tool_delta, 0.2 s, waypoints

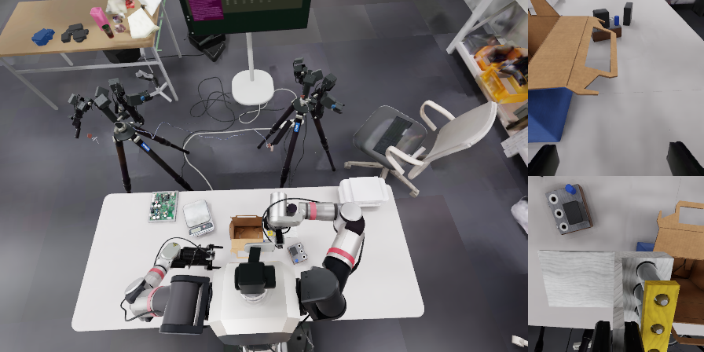R 41 1156 285, 0 100 -1, -99 0 -10, 8. L -247 1336 160, 88 47 1, 1 0 -100, 87. Camera 1442, -1 91 42, 100 1 0

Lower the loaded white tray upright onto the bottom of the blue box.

R497547495500500501492 L500500499500500501499
